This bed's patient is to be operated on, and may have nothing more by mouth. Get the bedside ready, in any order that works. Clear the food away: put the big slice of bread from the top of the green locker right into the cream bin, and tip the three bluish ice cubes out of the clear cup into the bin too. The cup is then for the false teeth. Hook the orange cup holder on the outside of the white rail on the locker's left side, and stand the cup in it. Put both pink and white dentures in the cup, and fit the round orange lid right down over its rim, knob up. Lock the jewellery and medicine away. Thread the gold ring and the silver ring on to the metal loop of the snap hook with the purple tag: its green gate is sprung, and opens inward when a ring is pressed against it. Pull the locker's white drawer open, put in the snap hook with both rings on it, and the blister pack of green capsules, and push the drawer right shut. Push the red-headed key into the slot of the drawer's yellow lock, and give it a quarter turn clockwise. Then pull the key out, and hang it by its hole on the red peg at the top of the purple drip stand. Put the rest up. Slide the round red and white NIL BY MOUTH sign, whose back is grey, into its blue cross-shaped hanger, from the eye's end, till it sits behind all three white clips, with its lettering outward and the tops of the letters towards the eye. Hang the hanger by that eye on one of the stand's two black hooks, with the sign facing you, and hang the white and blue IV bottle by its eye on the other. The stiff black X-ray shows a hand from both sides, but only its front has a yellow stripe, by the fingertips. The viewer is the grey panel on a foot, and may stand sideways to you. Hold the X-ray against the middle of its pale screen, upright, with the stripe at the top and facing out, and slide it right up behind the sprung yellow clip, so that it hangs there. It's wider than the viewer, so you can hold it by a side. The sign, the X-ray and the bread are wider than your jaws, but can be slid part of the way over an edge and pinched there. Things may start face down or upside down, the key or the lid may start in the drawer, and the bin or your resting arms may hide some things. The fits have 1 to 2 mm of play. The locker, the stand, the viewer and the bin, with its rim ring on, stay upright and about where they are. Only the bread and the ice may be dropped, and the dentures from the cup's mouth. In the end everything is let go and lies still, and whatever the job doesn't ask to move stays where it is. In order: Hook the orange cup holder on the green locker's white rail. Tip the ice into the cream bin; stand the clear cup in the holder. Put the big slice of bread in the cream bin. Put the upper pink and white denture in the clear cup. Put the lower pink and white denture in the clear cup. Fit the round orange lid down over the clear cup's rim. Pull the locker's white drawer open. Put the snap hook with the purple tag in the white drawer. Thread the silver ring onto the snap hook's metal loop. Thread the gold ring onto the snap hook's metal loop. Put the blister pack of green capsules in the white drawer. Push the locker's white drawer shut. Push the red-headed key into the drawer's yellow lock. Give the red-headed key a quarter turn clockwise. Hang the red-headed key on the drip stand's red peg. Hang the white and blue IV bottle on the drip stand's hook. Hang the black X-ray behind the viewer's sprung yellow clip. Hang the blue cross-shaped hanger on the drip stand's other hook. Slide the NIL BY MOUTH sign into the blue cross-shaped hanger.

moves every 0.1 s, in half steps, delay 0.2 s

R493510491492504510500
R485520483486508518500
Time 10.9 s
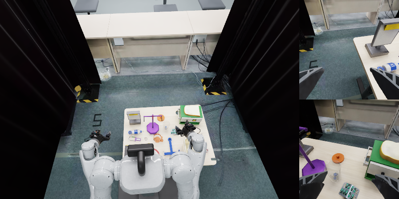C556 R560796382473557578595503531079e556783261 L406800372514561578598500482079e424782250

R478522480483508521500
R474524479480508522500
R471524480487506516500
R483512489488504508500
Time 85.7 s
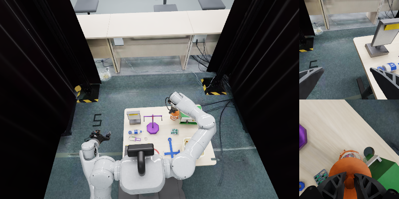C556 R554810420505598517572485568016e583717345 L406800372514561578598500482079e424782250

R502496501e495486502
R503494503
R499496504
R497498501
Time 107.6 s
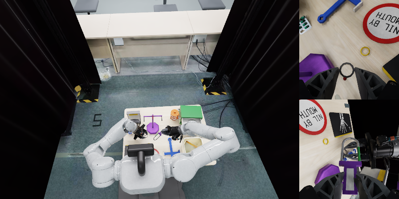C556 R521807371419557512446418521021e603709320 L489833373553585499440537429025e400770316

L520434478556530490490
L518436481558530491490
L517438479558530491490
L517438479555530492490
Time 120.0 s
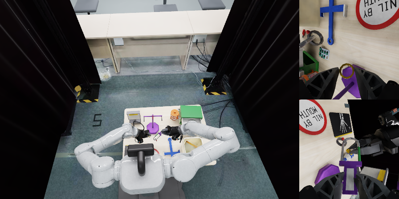C556 R521807371419557512446418521021e603709320 L497822370563575519424565498025e390761314

L503450508554528483490e472490461
L502452505554528483490e477492465
L504454501552524482490
L503456497552522482490
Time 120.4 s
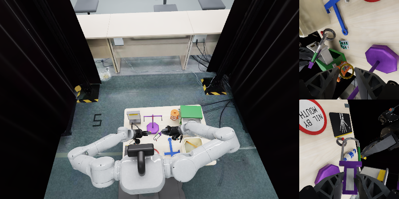C556 R521807371419557512446418521021e603709320 L498812373576557530435567537025e384758308

L506468474546516482490
L505480461540510481490
L515492450528506483490
L520498454520502487490
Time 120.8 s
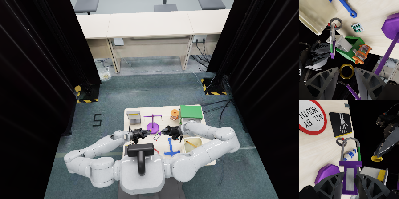C556 R521807371419557512446418521021e603709320 L500802370588529537453552571025e381757302

L527504474509502493490
L535510494503502497490
L519506506
L506502502
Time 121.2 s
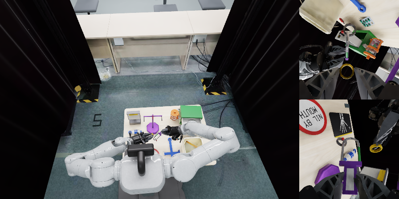C556 R521807371419557512446418521021e603709320 L505802364590520538457548577025e382760300

hold
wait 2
L504510500
L512520498499500502490
L513524494
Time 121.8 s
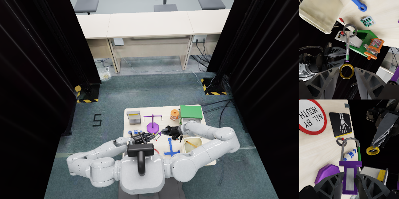C556 R521807371419557512446418521021e603709320 L506803365590520538457547577025e384762301

L512520492
L511520494
L511520494
L500516489
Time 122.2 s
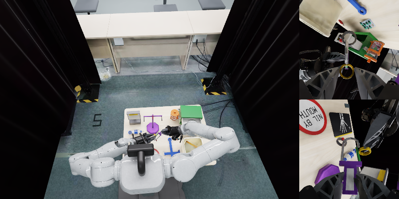C556 R521807371419557512446418521021e603709320 L508807364590521538457547577025e385764301

L488512487
L482512484
L481512482
L484512481
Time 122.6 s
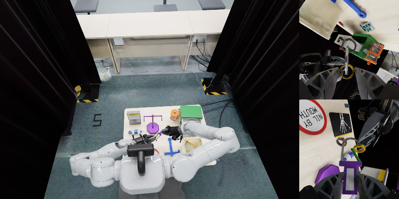C556 R521807371419557512446418521021e603709320 L507809362590521538457547577025e385764300

L485512483
L493508491
L498504495
hold
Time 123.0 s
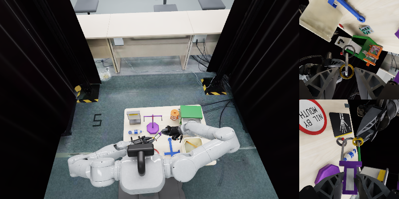C556 R521807371419557512446418521021e603709320 L505811359590521538457547577025e384763299

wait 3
L498500499498500499518
L498500499498500499518
L500500500500500500514
hold
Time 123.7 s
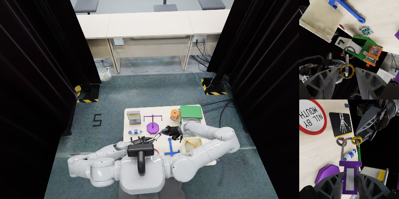C556 R521807371419557512446418521021e603709320 L505811359590521538457548577040e384763298

hold
hold
hold
hold
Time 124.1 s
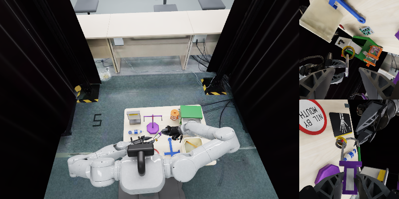C556 R521807371419557512446418521021e603709320 L505811359590521538457548577041e384763298

hold
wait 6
L481492494
L461484489
L436472481
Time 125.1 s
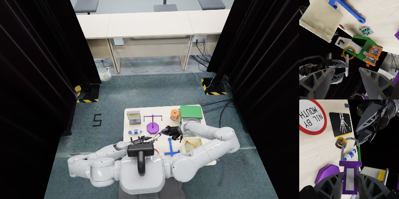C556 R521807371419557512446418521021e603709320 L504811358590521538457548577041e382760297

L423462472
L427462467
L439464465
R515496506504486491490 L457474472
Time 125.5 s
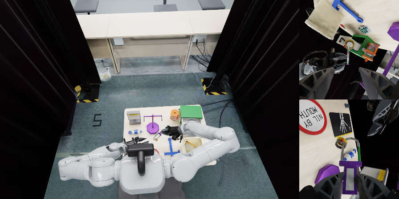C556 R521807371419557512446418521021e602709320 L491805354590521538457547577041e375751292

R530494512507474483490 L471482482
R551488529510460474490 L486490492
R562484533513448468490 L494496498
R567480544513444467490
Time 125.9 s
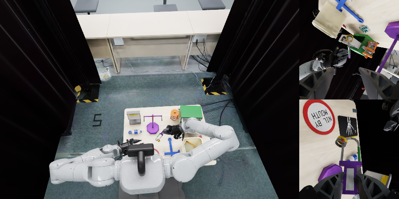C556 R527806372424565498435425507021e599706324 L483800349590521538457547577041e371741287

R567482542512444464490
R568484540514444465490
R567484537511444466490
R567486537511446466490e424454552
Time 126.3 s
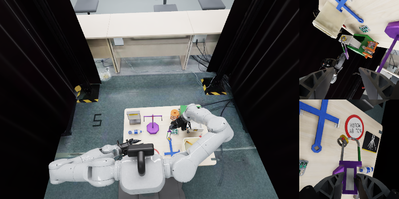C556 R540803378445581480423441474021e592699332 L483800349590521538457548577041e370741287

R567486537512444464490e419452547
R575484534511444461490
R570482536512444464490
R570486536511444466490
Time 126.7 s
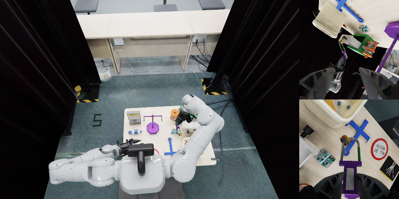C556 R555801385478593470430464439021e578692341 L483800349590521538457548577041e370741287

R568488535511444466490
R568494534512444464490
R567500533510444465490
R560510528508448469490
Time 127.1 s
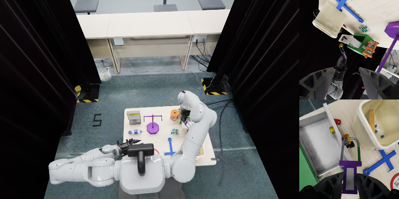C556 R572798393519596480460489409021e568687345 L483800349590521538457548577041e370741287

R555516524507452471490
R540516514504466478490
R526512506503478486490
R513508501500490494490
